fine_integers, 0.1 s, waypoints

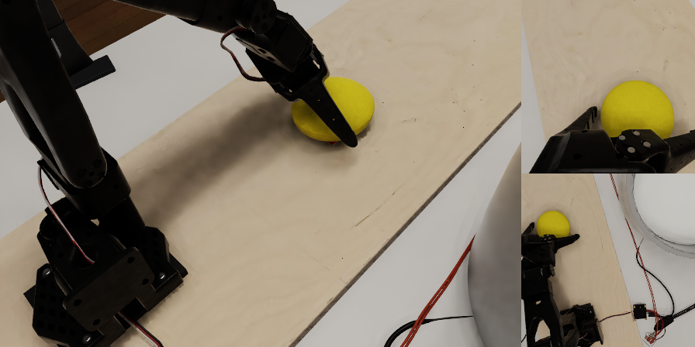R 262 -3 20, 56 0 -83, -31 -92 -22, 95. Camera -3 -244 312, 39 53 -76, 71 -69 -11
26150,-323,1957,-28426,5621,-8657,9544

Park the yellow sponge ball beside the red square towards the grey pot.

26433,-318,2157,-28415,5745,-8688,9556
